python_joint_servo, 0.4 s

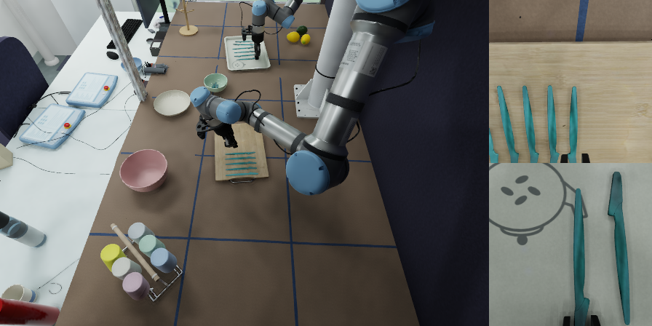R joints 32 -91 107 -67 110 59, 345 -397 18, 0 -1 -100, 12 -99 1, 22. L joints -52 -110 -94 -80 -140 -43, 443 388 88, -37 -4 -93, 11 -99 0, 16. Camera 375 1115 994, 2 -57 -82, -100 -3 0
right.servo_j([0.558, -1.584, 1.876, -1.161, 1.926, 1.034])
right.gripper.move(0.022)
left.servo_j([-0.900, -1.924, -1.649, -1.399, -2.447, -0.748])
left.gripper.move(0.016)

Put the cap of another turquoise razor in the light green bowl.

right.servo_j([0.558, -1.584, 1.876, -1.161, 1.926, 1.032])
right.gripper.move(0.000)
left.gripper.move(0.028)
